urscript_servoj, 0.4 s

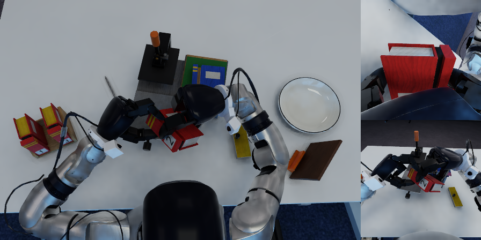R joints -58 -36 34 17 26 -63 42, 216 2 206, -36 54 -76, -39 66 65, 86, tips -18 32 129, -21 131 128, -49 43 59. L joints -19 66 -15 -40 -24 1 8, 232 46 216, -1 -89 -45, 55 -38 74, 33, tips 8 61 127, 9 103 134, 46 40 57. Camera 1 0 849, 36 -1 -93, -2 -100 0
servoj([-1.0175, -0.6250, 0.6004, 0.2986, 0.4491, -1.1004, 0.7270]) # right
rq_move(29) # right
set_thumb([-0.018, 0.032, 0.129]) # right
set_index([-0.021, 0.131, 0.128]) # right
set_middle([-0.049, 0.043, 0.059]) # right
servoj([-0.3340, 1.1496, -0.2631, -0.6990, -0.4125, 0.0232, 0.1370]) # left
rq_move(169) # left
set_thumb([0.008, 0.061, 0.127]) # left
set_index([0.009, 0.103, 0.134]) # left
set_middle([0.046, 0.040, 0.057]) # left

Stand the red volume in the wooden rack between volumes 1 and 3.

servoj([-1.1088, -0.6733, 0.6210, 0.3924, 0.6467, -1.1160, 0.8686]) # right
rq_move(0) # right
set_thumb([-0.019, 0.029, 0.129]) # right
set_index([-0.021, 0.133, 0.127]) # right
servoj([-0.3264, 1.1559, -0.2544, -0.7049, -0.4079, 0.0233, 0.1426]) # left
rq_move(255) # left
